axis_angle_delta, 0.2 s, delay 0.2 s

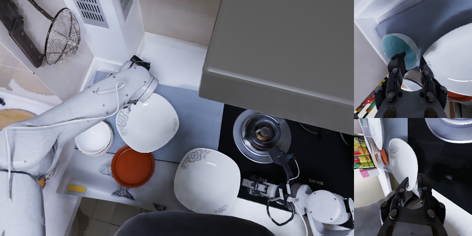R 303 -195 71, 24 68 -69, 3 -72 -70, 23. L 546 254 68, 17 37 -91, -34 -84 -41, 33. Camera 193 15 957, 32 4 -95, 12 -99 0

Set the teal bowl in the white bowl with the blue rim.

right position: 0.0 0.0 0.0; rotation: -0.63 -0.51 -0.59 0.1; gripper: 2.4
left position: 0.0 0.3 -1.2; rotation: -0.39 0.91 -0.14 0.7; gripper: 0.0
